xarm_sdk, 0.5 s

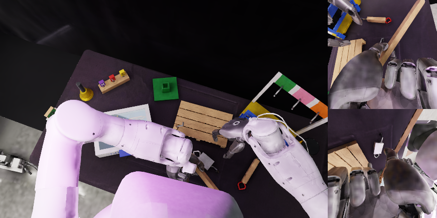R 409 -138 113, -35 -3 -94, -77 -57 30, 62, tips -60 -58 199, -56 -132 199, -27 -77 97, -7 -80 91, 11 -88 81. L 302 -77 80, -6 -89 -45, -56 41 -72, 15, tips -46 82 191, -45 107 191, -27 77 97, -6 80 92, 12 87 83. Camera 179 28 1032, 32 10 -94, 28 -96 0
right.set_servo_cartesian([409.5, -137.9, 112.6, 162.0, 9.8, -56.7])
right.set_gripper_position(562)
right.move_thumb(-59.6, -57.7, 198.7)
right.move_index(-56.0, -131.9, 199.0)
right.move_middle(-27.1, -77.3, 96.5)
right.move_ring(-6.6, -80.0, 91.1)
right.move_little(11.0, -88.0, 80.9)
left.set_servo_cartesian([301.5, -76.9, 79.9, -122.1, -31.5, -165.8])
left.set_gripper_position(135)
left.move_thumb(-45.6, 82.4, 190.7)
left.move_index(-45.4, 107.0, 191.4)
left.move_middle(-27.2, 77.1, 97.1)
left.move_ring(-6.4, 80.2, 92.2)
left.move_little(12.0, 87.3, 83.1)

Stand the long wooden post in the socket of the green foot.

right.set_servo_cartesian([409.5, -137.9, 112.6, 161.9, 9.8, -56.6])
right.set_gripper_position(582)
right.move_thumb(-59.3, -58.2, 198.7)
right.move_index(-55.6, -131.1, 199.0)
left.set_servo_cartesian([373.9, -41.7, 115.4, -108.1, -16.9, -171.6])
left.set_gripper_position(0)
left.move_thumb(-45.7, 82.3, 190.7)
